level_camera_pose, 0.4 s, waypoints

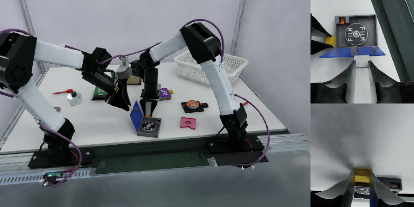R -27 595 791, -4 99 -16, 99 2 -15, 24. L -99 492 709, 85 51 -14, -17 0 -99, 22. Camera 607, 0 56 83, 100 0 0
R493649448496599484599502485024 L475623427585551486483500401022

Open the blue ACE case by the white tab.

R493649448496599484599501485001 L471627427585551486484500401016
